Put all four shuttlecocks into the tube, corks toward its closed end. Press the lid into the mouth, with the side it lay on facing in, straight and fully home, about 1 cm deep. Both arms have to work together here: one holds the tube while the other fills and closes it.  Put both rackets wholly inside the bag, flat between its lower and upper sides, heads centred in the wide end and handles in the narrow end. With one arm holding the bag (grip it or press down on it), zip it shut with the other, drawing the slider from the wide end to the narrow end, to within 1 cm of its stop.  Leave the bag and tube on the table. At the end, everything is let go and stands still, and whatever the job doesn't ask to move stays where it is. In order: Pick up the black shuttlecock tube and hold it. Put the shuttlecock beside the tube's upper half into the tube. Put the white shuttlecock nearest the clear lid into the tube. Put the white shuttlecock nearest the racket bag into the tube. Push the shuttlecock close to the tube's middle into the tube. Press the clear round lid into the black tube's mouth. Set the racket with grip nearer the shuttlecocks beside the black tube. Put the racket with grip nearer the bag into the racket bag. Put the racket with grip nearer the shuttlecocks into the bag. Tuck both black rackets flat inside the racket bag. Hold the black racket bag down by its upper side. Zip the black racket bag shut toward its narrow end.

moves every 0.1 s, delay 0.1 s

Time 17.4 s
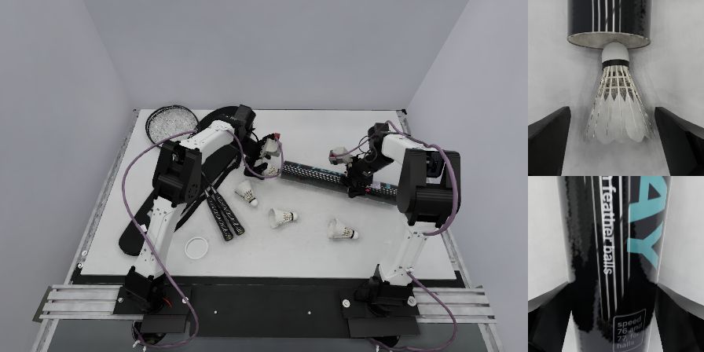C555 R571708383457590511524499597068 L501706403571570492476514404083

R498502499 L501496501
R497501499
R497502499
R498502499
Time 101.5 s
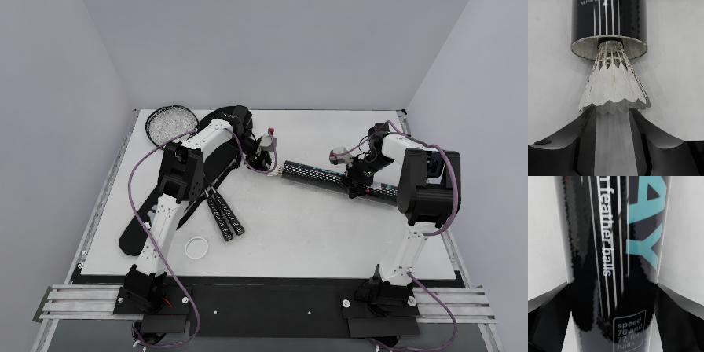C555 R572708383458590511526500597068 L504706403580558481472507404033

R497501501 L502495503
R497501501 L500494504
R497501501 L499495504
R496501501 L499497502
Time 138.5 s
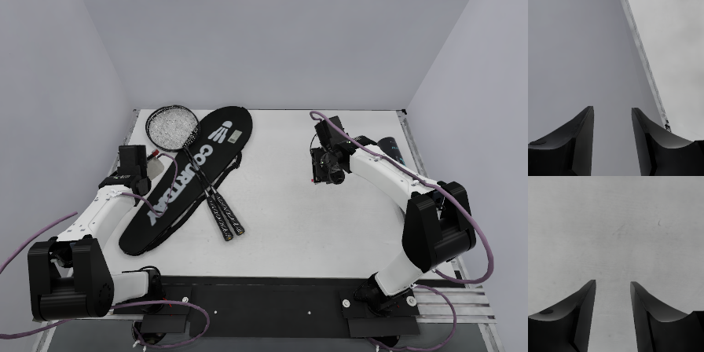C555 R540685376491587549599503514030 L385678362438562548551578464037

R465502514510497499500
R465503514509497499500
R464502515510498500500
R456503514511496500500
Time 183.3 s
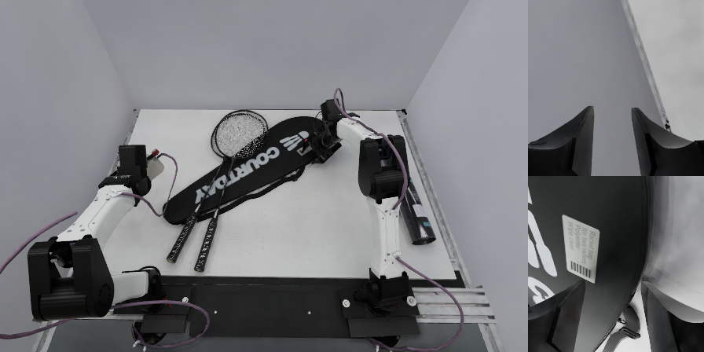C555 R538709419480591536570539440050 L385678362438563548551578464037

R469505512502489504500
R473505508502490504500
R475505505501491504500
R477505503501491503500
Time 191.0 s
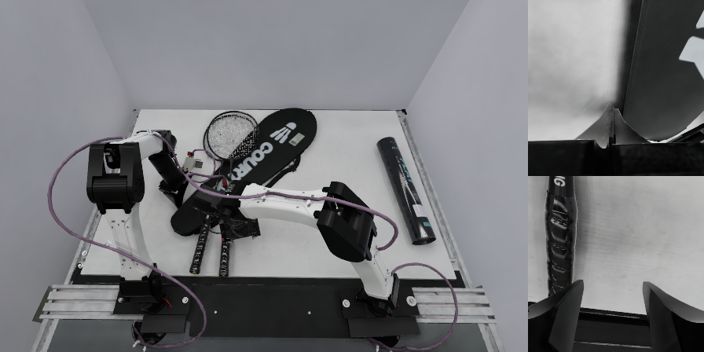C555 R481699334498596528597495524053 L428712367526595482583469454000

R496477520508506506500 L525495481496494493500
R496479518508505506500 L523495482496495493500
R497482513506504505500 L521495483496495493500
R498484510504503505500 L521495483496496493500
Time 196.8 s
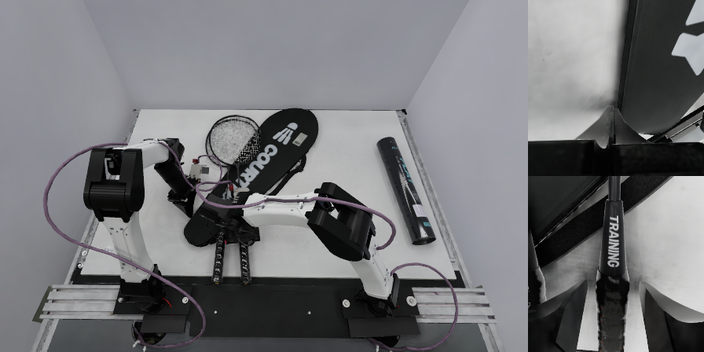C555 R481711337495593535599499517047 L438711358535592481584461463000

hold
R500499502500500500460
R500499501500500500460
R500500501500500500467
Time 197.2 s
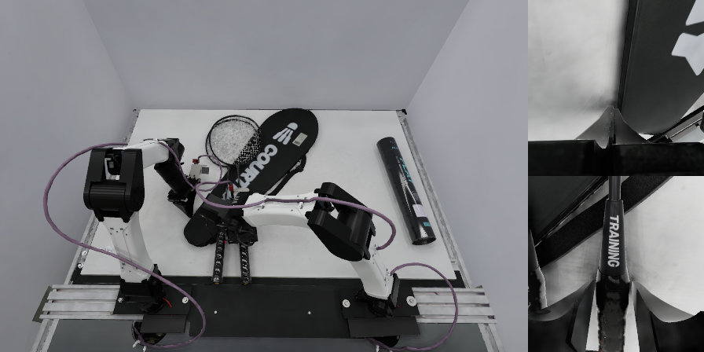C555 R481711337495593535599499517030 L438711358535592481584461463000

R500500501500500500475
R500500501500500500475
R500500501500500500475
R500497501
R500494501
R500486501501500500490
R500478501
R500468502503500500490
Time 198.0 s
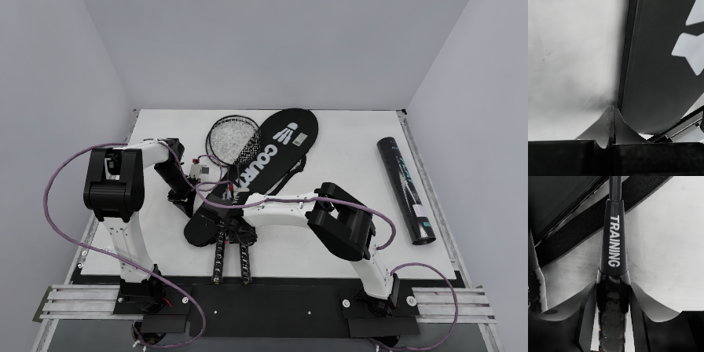C555 R481711337495593535599499517026 L438711358535592481584461463000

R499459503505500501490
R497457504506500503490
R495457504507500504490
R493460506507500505490
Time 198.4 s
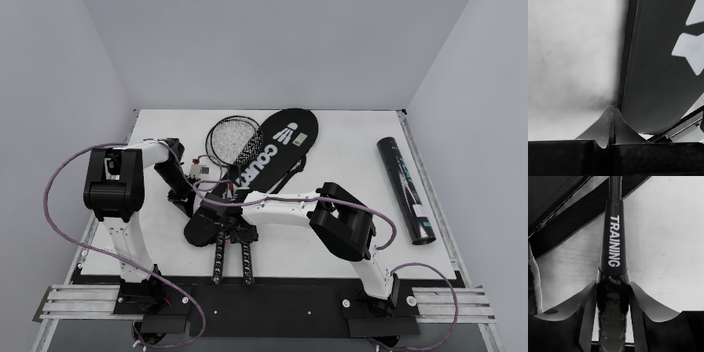C555 R483707336499594534598495517026 L438711358535592481584461463000

R492465507506501505490
R492469507506501505490
R493472506506501505490
R493473507506501505490
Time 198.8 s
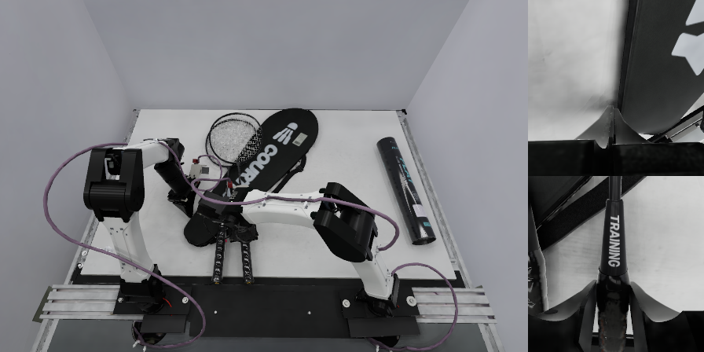C555 R483705336499594535598494517026 L438711358535592481584461463000

R493473507506501506490
R493475506505501506490
R494480505504500505490
R496491503502500502490
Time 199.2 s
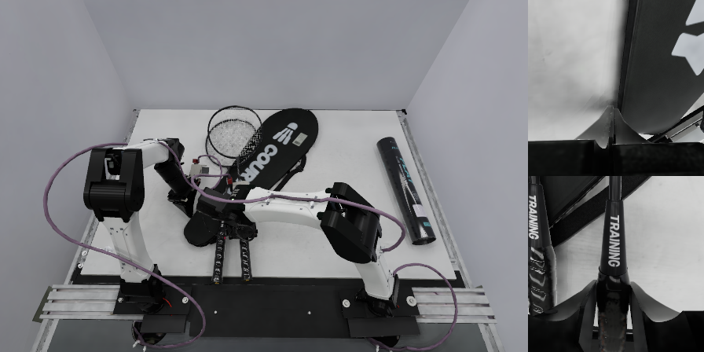C555 R482700338496592538599498516026 L438711358535592481584461463000

hold
R502507498
R502507498
R501507499
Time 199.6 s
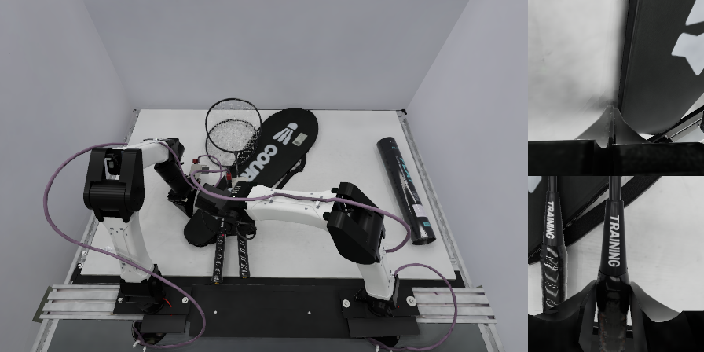C555 R481697338494591540599499516026 L438711358535592481584461463000

R501507499
R501507499
R501507499
R501507499
R501506499
R500504499
hold
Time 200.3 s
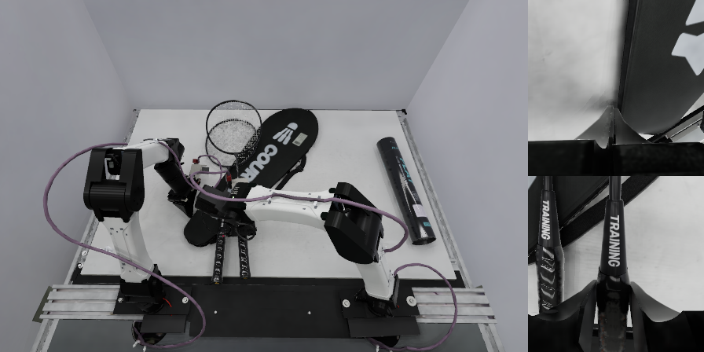C555 R481698338495592540599498516026 L438711358535592481584461463000

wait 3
R507501501 L498498501
R514501502 L496497502
R529502504499502501490 L493492504
R540499506 L489488506
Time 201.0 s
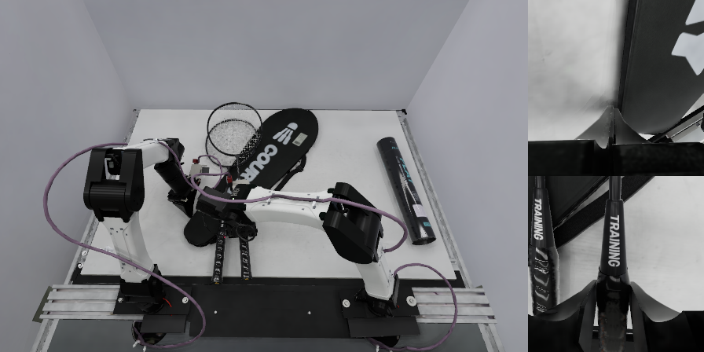C555 R485702337498592538598495517026 L438711358535592481584461463000

R537490509501503504490 L487486507
R534484513502503507490 L486481507
R533486513502502507490 L485478505
R536492511501502506490 L486476505
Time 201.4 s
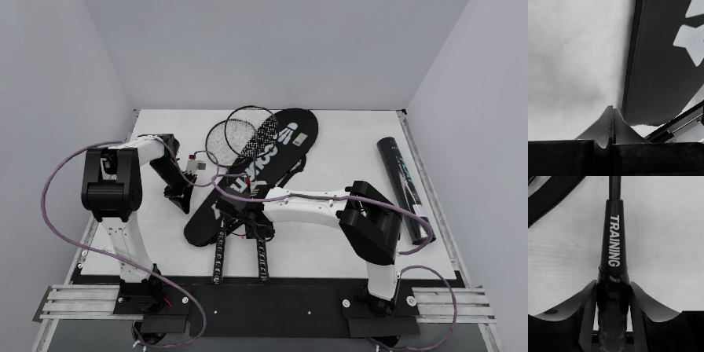C555 R496702338500592538599494513026 L436707361535592482584460463000

R540494511500502505490 L485475504499500502514
R540495511500502505490 L484475502499501503506
R537495509500501505490 L484476500500501503505
R538495509500501505490 L482478499503502506500
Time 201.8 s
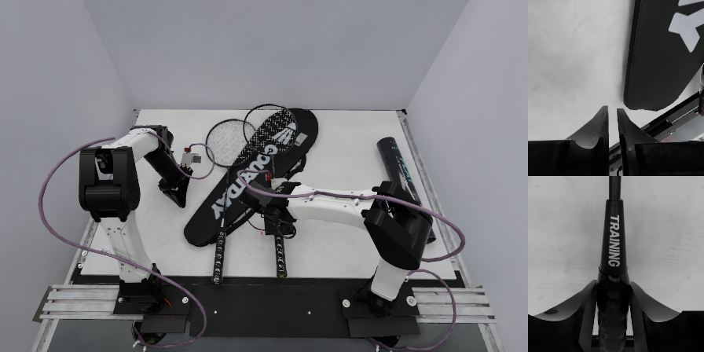C555 R512702341502593537599495509026 L432701363535592482584461462003

R538496509501500505490 L480481498505503508505
R537497509501500505490 L480483498507504510506
R538497509501500504490 L479487498508505512510
R538497509501500505490 L478492497509505513507
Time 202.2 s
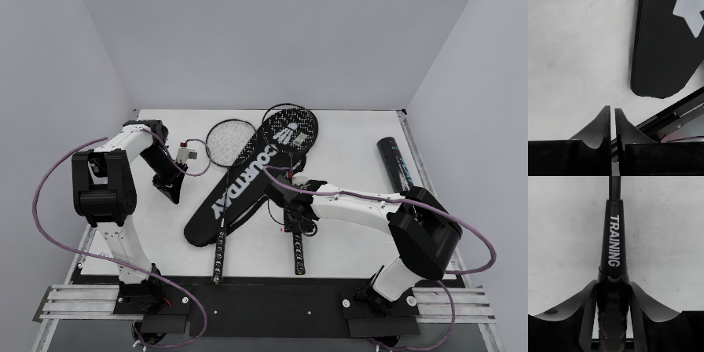C555 R525702343502593537600495505026 L428695364528595488584469456008

R536498508500500504490 L478496496509505514505
R539499508500500504490 L478498498510506514507
R538499508501499504490 L478497501512506515507
R537501507501498504490 L479498503512506515505
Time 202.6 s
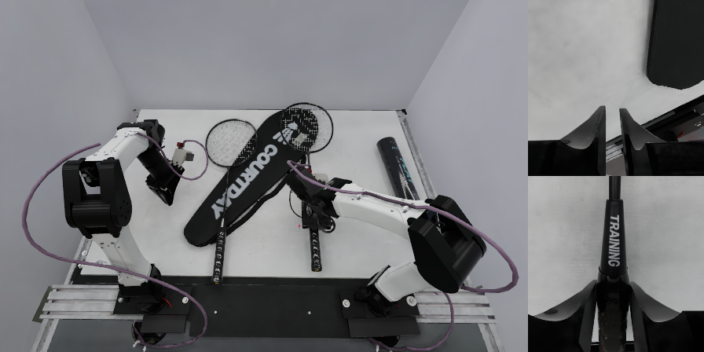C555 R537702345503593536600496502026 L424694361519598494585481451017

R538500507501498504490 L478497504513506515508
R537500508501498505490 L478497505513507515507
R535500509502498505490 L480498505513507515505
R536501508502498504490 L480497506513507515507
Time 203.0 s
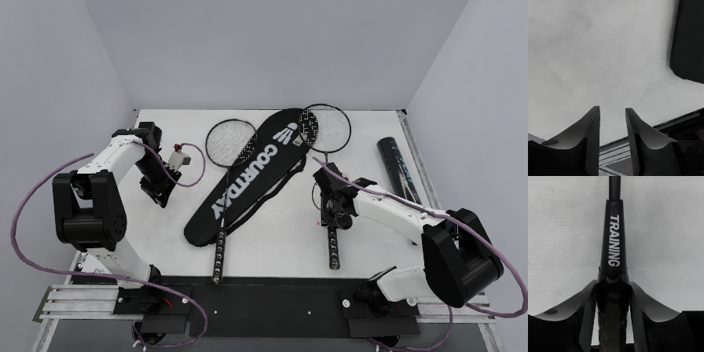C555 R551703346504594534600496498026 L418693360507600503583496445026

R536501509502497504490 L480497507513507516507
R534501509502497504490 L480496507513506515505
R535503510502497504490 L477496507514506518500
R535506509502496504490 L474494507516506520500
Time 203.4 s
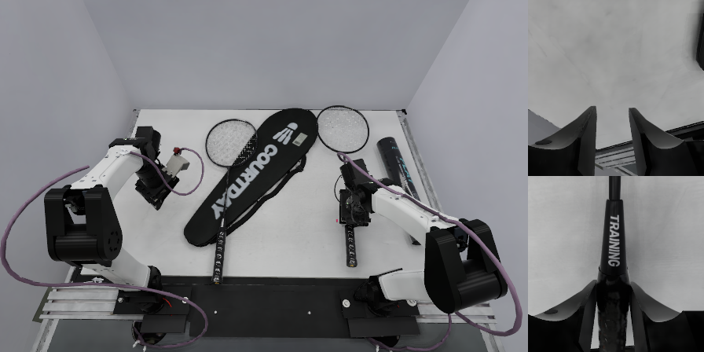C555 R564704348505595532600496494026 L414692359496599514579512439032

R524512508502495504490 L471493508517504523500
R514518507502495504490 L469491509518503524500
R501522505501494504490 L467490511519501525500
R496522505502495505490 L466490511519500525500
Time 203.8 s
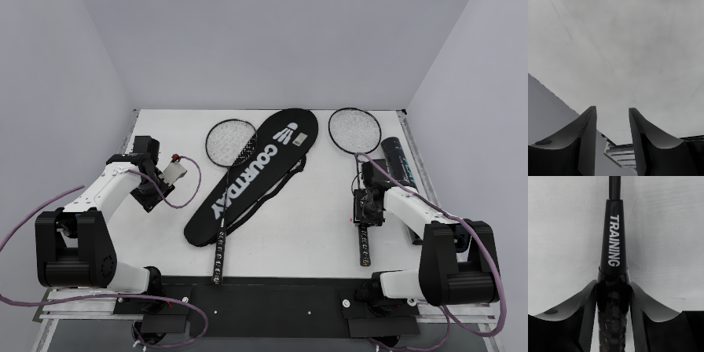C555 R573707349505595531600497493026 L407692357480594527571533438032

R495516506503496505490 L466489511519500526500
R496511505503497505490 L466486512520499526500
R496507503502498504490 L467485512520499526500
R497505502502499504490 L468483513520499525500
